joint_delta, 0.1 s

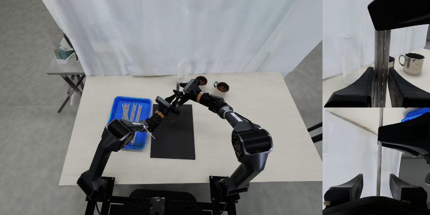R joints -5 104 -62 -72 -36 49, 458 -92 222, 63 68 -36, -75 65 -8, 45. L joints -41 135 -71 0 -62 0, 451 -85 146, 76 -65 3, -65 -76 1, 18. Camera -39 -18 928, 48 2 -88, 0 -100 -2

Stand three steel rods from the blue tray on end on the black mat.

R500502498504500493499 L499489494503486502493
